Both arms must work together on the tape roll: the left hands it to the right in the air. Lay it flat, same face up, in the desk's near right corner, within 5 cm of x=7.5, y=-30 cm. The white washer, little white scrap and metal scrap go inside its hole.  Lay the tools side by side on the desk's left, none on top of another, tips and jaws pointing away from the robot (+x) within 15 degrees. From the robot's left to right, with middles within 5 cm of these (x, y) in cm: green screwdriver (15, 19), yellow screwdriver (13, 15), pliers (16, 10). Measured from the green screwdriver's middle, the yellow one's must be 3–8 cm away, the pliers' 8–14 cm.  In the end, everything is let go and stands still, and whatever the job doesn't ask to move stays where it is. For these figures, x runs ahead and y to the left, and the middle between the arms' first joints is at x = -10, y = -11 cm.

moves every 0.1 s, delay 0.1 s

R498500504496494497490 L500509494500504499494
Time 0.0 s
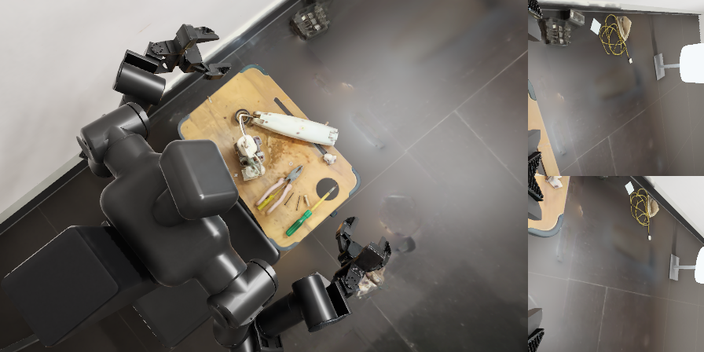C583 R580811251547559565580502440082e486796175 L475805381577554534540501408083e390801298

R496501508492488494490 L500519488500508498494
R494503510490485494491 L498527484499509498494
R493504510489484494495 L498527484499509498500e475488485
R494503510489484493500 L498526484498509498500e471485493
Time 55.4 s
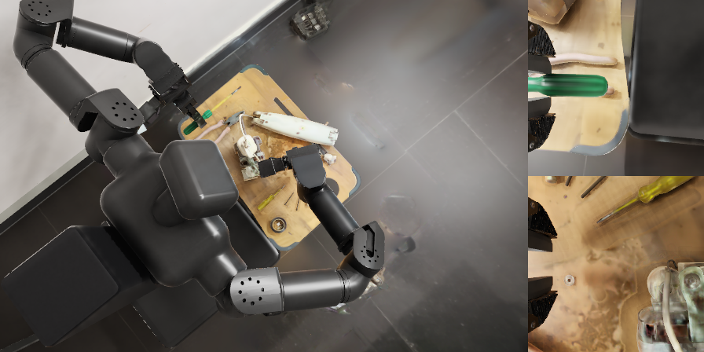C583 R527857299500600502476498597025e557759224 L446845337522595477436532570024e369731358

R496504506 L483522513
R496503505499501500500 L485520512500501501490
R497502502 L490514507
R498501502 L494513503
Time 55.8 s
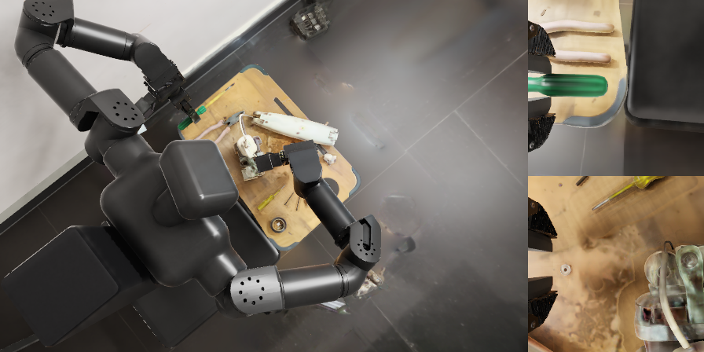C583 R526858302500600501477499597025e556761228 L440853343521595478436531570024e370732359

R498502501499501500500 L496514501
R498502501 L496514501
R498501500 L498511501
R499501500 L498508501
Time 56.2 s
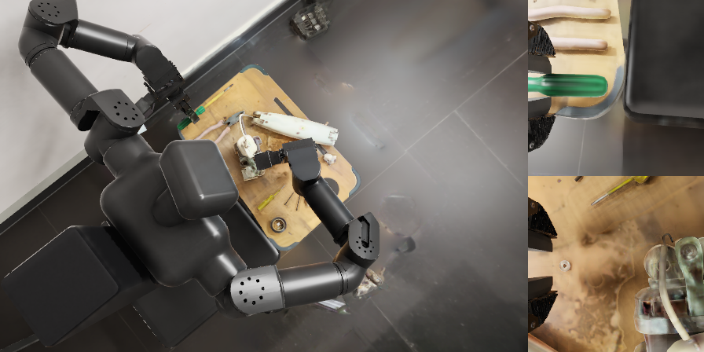C583 R526859303501600501478499598025e555761229 L439858344521595477436531571024e371734359

L499507500
R498501500 L499507499
R498501500 L500507499
R498501500499501501500 L500506499
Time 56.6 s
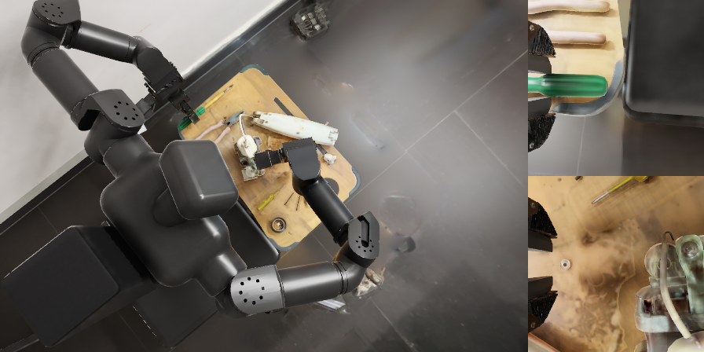C583 R526859304501600501478499598025e555761230 L439860344521595477436531571024e372736360

R498501499 L500506499
L499505499
R499501499 L499503499500500500514
R499501499 L500502500500500500510
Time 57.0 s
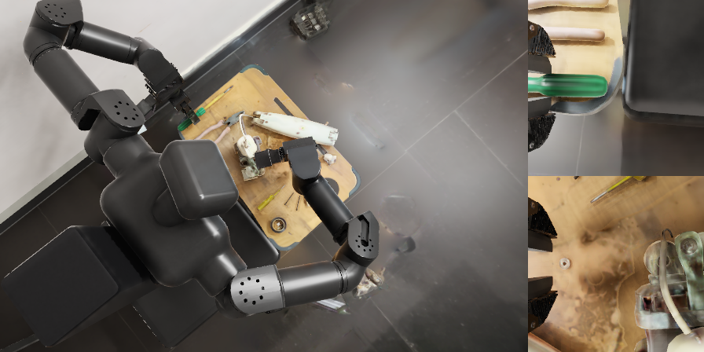C583 R526859304500600500479500598025e555761230 L439862344521595477436531571024e372737360

L500501499500500500508
hold
hold
hold
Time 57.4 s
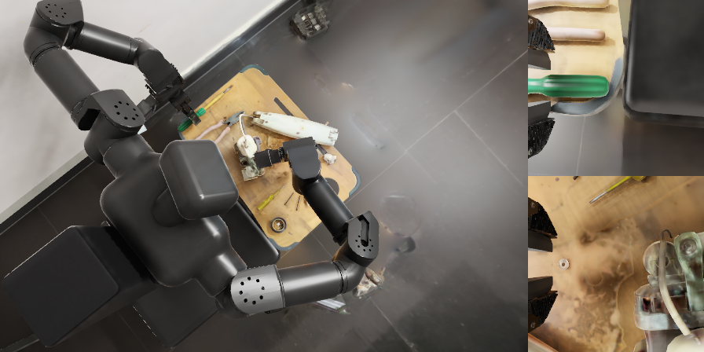C583 R525859304500600500479500598025e555762230 L439862344521595478436531571032e372737360

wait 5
R499502500
R498505500
R498506500
R498506500
R499506500
R499506500
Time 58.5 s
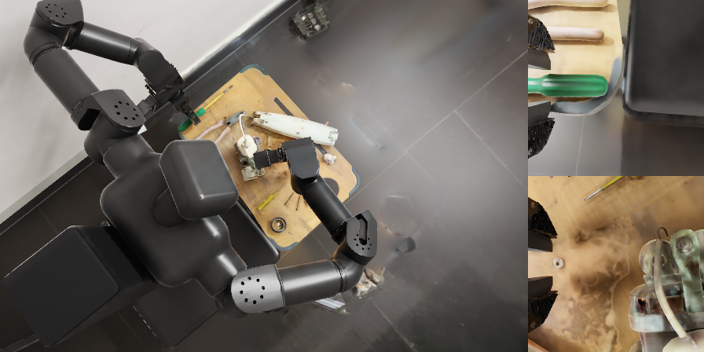C583 R524861304499600500479500598025e554763231 L439862344521595478436531571032e372737360

R500507499
R500507500
R500507500
R500505500
